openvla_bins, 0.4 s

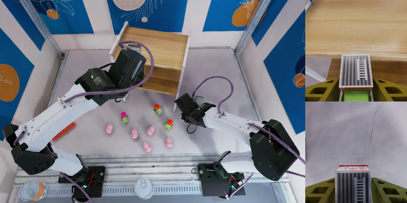R 194 69 866, 15 3 99, 95 27 -15, 31. L -69 -123 646, 12 -45 89, 99 16 -6, 31. Camera 850, -1 -50 -87

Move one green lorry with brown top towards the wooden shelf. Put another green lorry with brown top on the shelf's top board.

125 129 128 129 127 127 70 126 122 121 131 131 133 71
